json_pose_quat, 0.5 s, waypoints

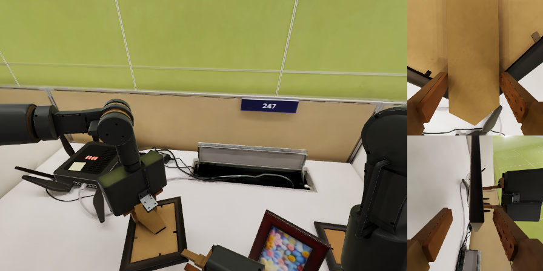R 410 31 149, 50 85 -17, 20 7 98, 37. L 531 153 147, -10 -3 -99, -71 70 5, 47. Base. Camera 227 -3 597, 82 0 -57, -1 -100 -1
{"right": {"position": [0.410, 0.031, 0.149], "rotation": [0.129, 0.252, 0.722, 0.632], "gripper": 0.037}, "left": {"position": [0.531, 0.153, 0.147], "rotation": [0.052, 0.385, -0.921, -0.005], "gripper": 0.047}, "base": [0.000, 0.000, 0.000]}

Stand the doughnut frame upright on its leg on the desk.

{"right": {"position": [0.422, 0.053, 0.147], "rotation": [0.131, 0.250, 0.720, 0.634], "gripper": 0.003}, "left": {"position": [0.532, 0.154, 0.148], "rotation": [0.049, 0.385, -0.922, -0.007], "gripper": 0.035}, "base": [0.000, 0.000, 0.001]}
